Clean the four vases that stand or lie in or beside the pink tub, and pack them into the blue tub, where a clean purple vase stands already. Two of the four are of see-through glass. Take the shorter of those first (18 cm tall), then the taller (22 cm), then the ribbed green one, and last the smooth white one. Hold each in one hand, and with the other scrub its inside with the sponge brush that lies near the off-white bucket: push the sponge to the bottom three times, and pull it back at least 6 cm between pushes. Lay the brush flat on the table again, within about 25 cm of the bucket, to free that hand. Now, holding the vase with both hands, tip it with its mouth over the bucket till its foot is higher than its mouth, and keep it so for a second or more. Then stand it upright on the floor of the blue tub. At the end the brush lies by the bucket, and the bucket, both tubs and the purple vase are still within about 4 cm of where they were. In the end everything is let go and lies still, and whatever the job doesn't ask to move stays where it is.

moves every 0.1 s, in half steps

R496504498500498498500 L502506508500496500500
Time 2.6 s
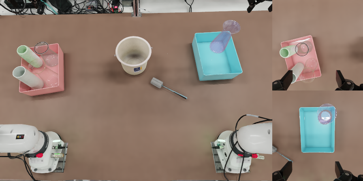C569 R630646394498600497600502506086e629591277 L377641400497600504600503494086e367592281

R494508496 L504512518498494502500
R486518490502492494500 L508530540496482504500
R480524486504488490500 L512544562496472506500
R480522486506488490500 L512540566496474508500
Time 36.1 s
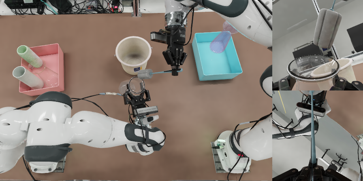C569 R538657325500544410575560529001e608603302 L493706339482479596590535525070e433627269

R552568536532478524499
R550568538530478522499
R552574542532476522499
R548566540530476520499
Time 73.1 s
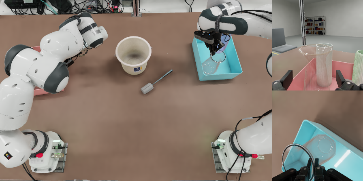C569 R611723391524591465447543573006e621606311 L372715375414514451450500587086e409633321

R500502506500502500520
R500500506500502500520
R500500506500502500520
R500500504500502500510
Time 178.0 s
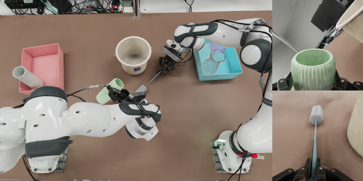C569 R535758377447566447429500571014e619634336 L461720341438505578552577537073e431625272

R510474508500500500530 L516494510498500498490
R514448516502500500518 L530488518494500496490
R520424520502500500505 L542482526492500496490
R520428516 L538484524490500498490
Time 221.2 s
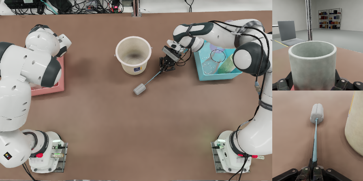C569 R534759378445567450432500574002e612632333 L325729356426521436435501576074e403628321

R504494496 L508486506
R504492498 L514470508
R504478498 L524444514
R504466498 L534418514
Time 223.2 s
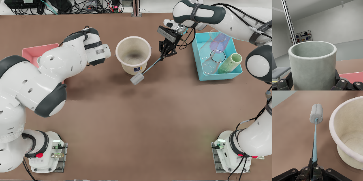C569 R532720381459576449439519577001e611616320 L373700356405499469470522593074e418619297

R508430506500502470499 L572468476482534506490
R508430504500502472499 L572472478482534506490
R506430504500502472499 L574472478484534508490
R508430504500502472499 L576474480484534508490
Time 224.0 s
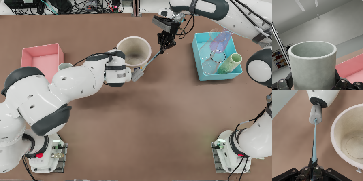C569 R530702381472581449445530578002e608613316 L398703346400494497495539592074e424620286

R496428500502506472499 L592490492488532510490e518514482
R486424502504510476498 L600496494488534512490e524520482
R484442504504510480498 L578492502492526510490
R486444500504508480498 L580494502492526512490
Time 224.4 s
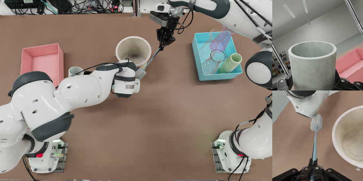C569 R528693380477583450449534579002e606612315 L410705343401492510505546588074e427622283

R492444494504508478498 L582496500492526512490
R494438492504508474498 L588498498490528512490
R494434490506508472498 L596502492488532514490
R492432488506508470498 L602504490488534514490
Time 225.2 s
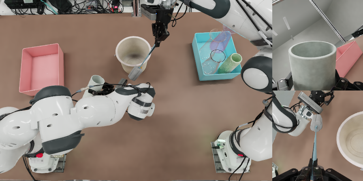C569 R522677375486587452460539583002e602612313 L433714336407490535522561576074e435631275

R480454480510512470498 L592508492488532514490
R476458476512514468498 L592510490488532514490
R480466480510512472498 L582506494490528512490
R476476476510512474498 L570500496494524510490
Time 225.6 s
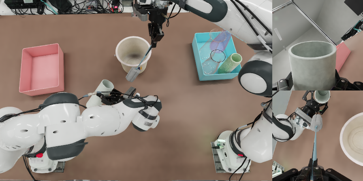C569 R516671369493589455469541586002e598612311 L445720333414489549528570565074e439637271

R474486478510512476498 L558494502496518508490
R476492480510512476498 L548490506498514506490
R486496488510510480498 L538484510502512504490
R488502494508506484498 L528478512504510502490
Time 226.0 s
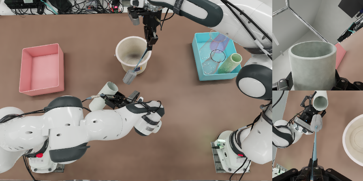C569 R512669364497590458475540588002e596612309 L449722332416488553529573562074e440640269

R492506500508506486498 L524474512504508502490
R492508502508506488498 L520472510504508500490
R492510502508506488499 L520472510504508500490
R492512504508504488498 L520472510506508500490
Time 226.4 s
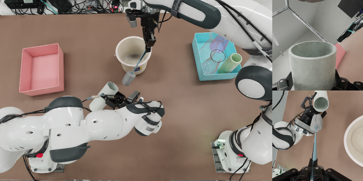C569 R510670362498591458476541588002e595613308 L449722332416488554529573561074e440640269

R490514504508504490498 L520472510506508500490
R490516506508504490499 L520472510506508500490
R490516506508504490499 L520472510506508500490
R496512508508504490499 L518472510506508500490
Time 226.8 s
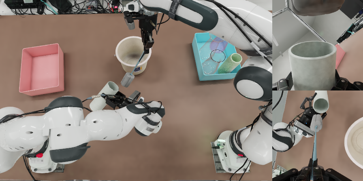C569 R508672361499591458476541588001e594613308 L451721332417488555530573562074e440640269

R498508508508504490498 L514476506504506500490
R500506510508504492498 L508482504
R502504512508504492499 L504486504
R502504512508504492499 L502486504
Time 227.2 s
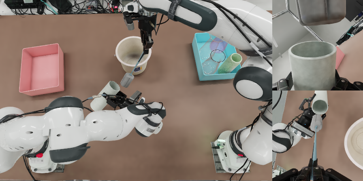C569 R508672361499591458476541588001e594613308 L452721333418487556531572562074e440640269

R504504510508504492499 L500486504
R504504510508504492499 L500486504
R504504510506504490498 L500486504
R504504508506504490498 L500486504
R504504508506504490499 L500486504
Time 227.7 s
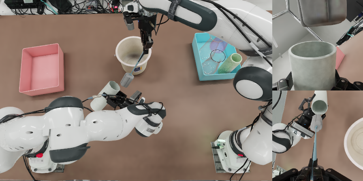C569 R508672361498591458476541588001e594613308 L452720333418487556531572562074e440640269

R504504508506504490499 L500488502
R504502508506504490499 L500492502
R504502508506504490499 L498494502
R504502508506502492499 L498494502
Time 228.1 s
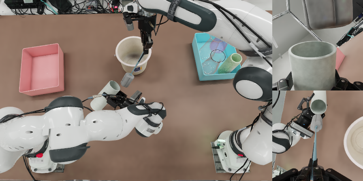C569 R508672361499591458477540589001e593613308 L452720333419486556531572562074e440640269

R504500508506502494499 L498494502
R504500510506502494499 L498494502
R504500510506502494499 L498496502
R504500508506502494499 L498496500
R504500508506502494499 L496498500
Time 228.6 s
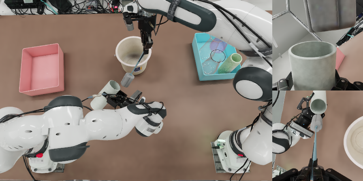C569 R508672361499591459477540589001e593613308 L452719333418487556531572562074e440640270

R504500508506502494499 L496498500
R504500508506502494499
R504500508506502494499 L496500500
R502498506504502496499
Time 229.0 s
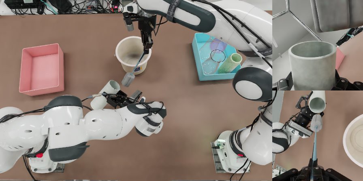C569 R508673362500591459478540589001e593613308 L452719333418487556531572562074e440639270

R500496504
R500496504
R500496504
R500496504
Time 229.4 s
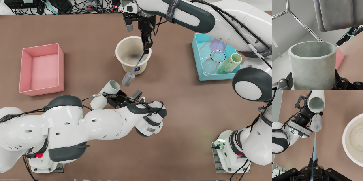C569 R508673362501592460479539590001e593613308 L452719333418487556531572562074e440639270

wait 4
R498502500498502506498
R496502498496506512499
R490506494494508520499
R488508486490510526499
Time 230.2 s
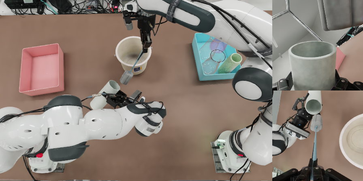C569 R506674364497592461480537591001e593613308 L452719333418487556531572562074e440639270

R490510478488510530499
R492508472488508532499
R492510466490504524499
R492512462492502518499
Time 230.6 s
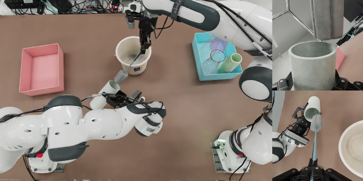C569 R504676364486590459480538590001e597610306 L452719333418487556531572562074e440639270

R484516460494500512499
R480516460494500510499
R480514464494500510499
R480510466494500510499
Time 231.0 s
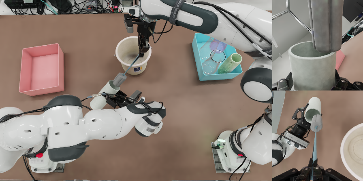C569 R502679361485590459480538590001e597609305 L452719333418487556531572562074e440639270

R480508468494500510499
R480510466494500510499
R476510464494500510499 L504498502
R474514462494500508499 L504496502
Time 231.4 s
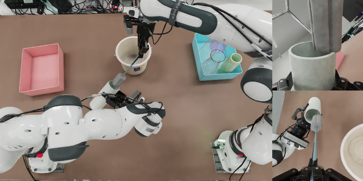C569 R501680361485590459480538590001e597609305 L451720333418487556531572562074e440639270

R472514460494500508499 L506494500
R472514460494500508499 L506494500
R474512462494500508499 L508492500
R476512462494500508499 L508490502
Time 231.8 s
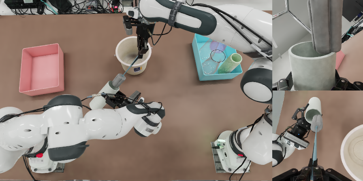C569 R501681361485590459480538590001e597609305 L451720333419487557531573561074e440639270

R476510464494500508499 L510490502
R476510464494500508499 L510490502
R476510464494500508499 L510490502
R478510464494500508499 L510490502
R478510464494500508499 L510488502
R478510464494500508499 L510488502
R478510464494500508499 L510490502
R478512464494500508499 L510490502
R478512464494500508499 L510490502
R478512464494500508499 L510490502
R500500500500500500499 L510490502
L508490502
L508490500
R498504496 L504494498
R496508492 L502496496
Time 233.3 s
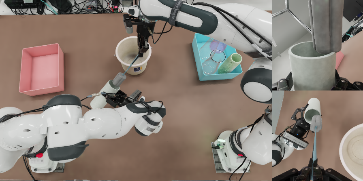C569 R501679362485590460480537591001e597609305 L452719333418488556532572562074e439639270

R494510492 L502498496
R494510492 L502498496
R496508494e500500500 L502498496
R498504496e500500500 L502498496
R498502498500500500498e500500500 L502498496
R498502498e500500500 L500498496
L500498496
R498504498
R498504498
R498504498
R498504498
R498504498
R498504498
R498504498
R498504498
R498504498
R498504498
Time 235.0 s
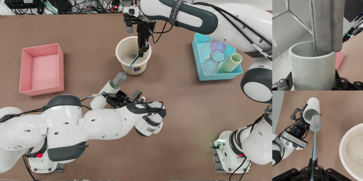C569 R502679362485590460480537591002e597609305 L452718333418488556532572562074e440639270

R498504498
R498504498 L500504502
R498504498 L500504502
R498504498 L500504502
R498504498 L500504502
R496502498 L500504502
R506492500498500502498 L500504502
R514480502
R522472500496500506498
R528462496492500510498
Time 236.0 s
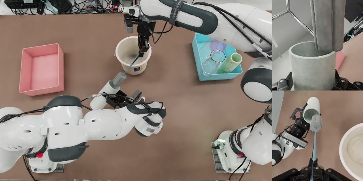C569 R502679362485590460480537591002e597609305 L452718333418487556531572562074e440639270

R530458494492498510498
R530456490492498510498 L498504500
R524460486492496510498 L496506498
R520464482492496510498 L496506498
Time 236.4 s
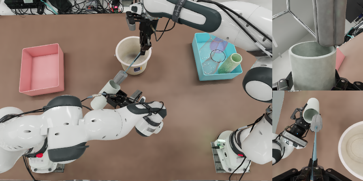C569 R504678363484590460480537591002e598609305 L452718333418487556532571563074e440639270

R518468482492496508498 L496506498
R518470482492498508498 L496506500
R518470484492498508498 L494506500
R518470484492498508498 L494506500
R516468486494498508498 L494508500
R516468486494498508498 L494508500
R516468486494498508498 L494508500
R516468486494498508498 L494508500
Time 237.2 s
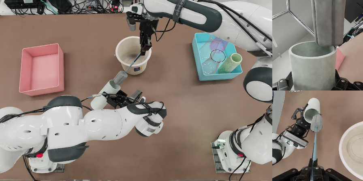C569 R504677363483590459480537590002e599608305 L453718333418487556532571562074e440639270

R516470486494498508498 L494508500
R516472488494498506498 L494508500
R514480492 L494506500
R508488492 L496506500
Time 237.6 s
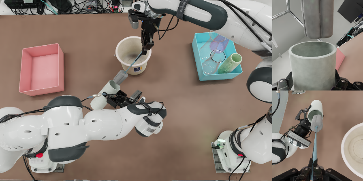C569 R506674362481589458479538590002e600607304 L452718333418487556531572562074e440639270

R504494494 L496504500
R504496494 L496504500
R504494496 L496502500
R502494496 L496502500
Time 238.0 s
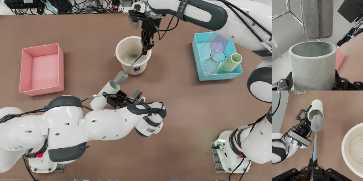C569 R506675362482589458479539590002e600607304 L452719333418486556531572562074e440639270

R502492496 L496502500
R502492496 L496502500
R502492496 L496502500
R502492496 L496502500
R504494498 L496502500
R504494500 L496502500
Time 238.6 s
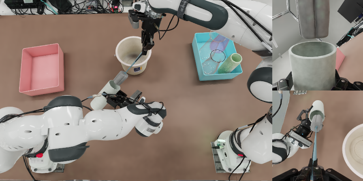C569 R506674361481588457478539589002e600607304 L452719333418486556531572562074e440639270

R502496500 L496502500
L496502500
L496502500
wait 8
R498502502
R496502502500498498498
R492506500
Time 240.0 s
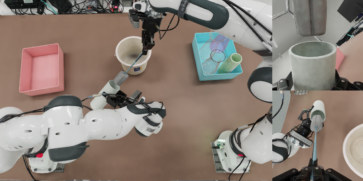C569 R506674361481588456478540589002e600607304 L452719333418487556531572562074e440639270

R486512498498496498498
R474522494
R466532490
R448552482
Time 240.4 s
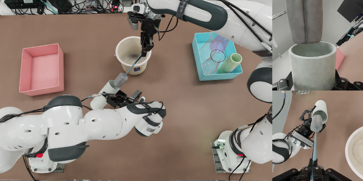C569 R505675359482587455476541588001e600607304 L452719333418487556531572562074e440639270

R434568476
R440562482
R438566478
R436568472
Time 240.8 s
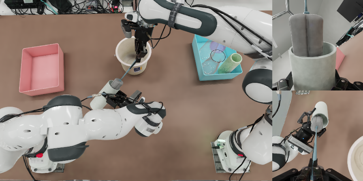C569 R497682355482587454474541588001e596609304 L452719333418487556531572562074e440639270

R430574468
R426578466502504496499
R424580464502504496499
R444562476502504496499
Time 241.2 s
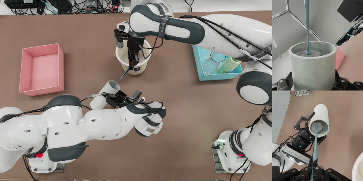C569 R489690349482587454474541588001e593611305 L452719333418487556531572562074e440639270

R444564476502504496498
R444566476502504496498
R434572470504504496499
R446560478504504496499
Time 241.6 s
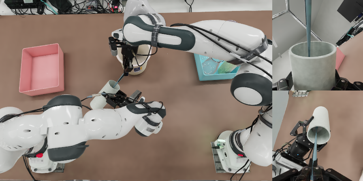C569 R481698344482587454474541587001e589614305 L452719333418487556531572562074e440639270

R442564476504504496499
R440568474504504496499
R436572472504504496498
R436572474504504496498
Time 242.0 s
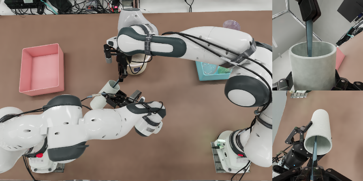C569 R474705339481587454475541588001e585617305 L452719333418487556531572562074e440639270

R440568476504502494498
R454550488504502494499
R466534500504502494499
R504494526504502496499 L506494504
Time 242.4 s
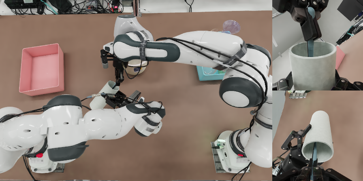C569 R471709336481587453475542587001e582620306 L451720332418488556531572562074e440639270

R538460546506502496498 L508494504
R570430564504502496499 L510494504
R598406576504502494499 L508494504
R596410568506500496499 L508496502
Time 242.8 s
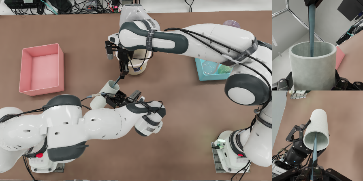C569 R479699344481586453476542588001e587616306 L451719333418488556532572562074e439638270

R582424556506500496499 L506498502
R536476520506498496499 L506498502
R496524492504498496499 L506498502
R464562470504498496499 L506498502
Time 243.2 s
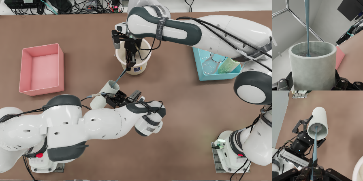C569 R485692348481587454476541588001e591613306 L451719333418488556532572562074e439638270

R444580462 L506498502
R430588462 L504498500
R440574472
R440572472
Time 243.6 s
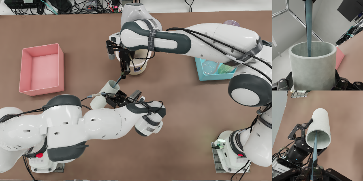C569 R478701342481587454475541588001e587615305 L452719333418488556532572562074e439638270

R438572472502502496499
R430574470504502496499
R440562478504502496499
R452548488504502496499
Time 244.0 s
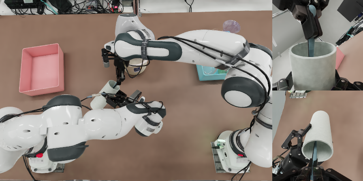C569 R472709337481587454474541587001e583619306 L452719333418488556532572562074e440638270

R466534498504502494499
R502496522504504496499 L502498504
R534464544504502496499 L504496504
R566432562504502494499 L504498504
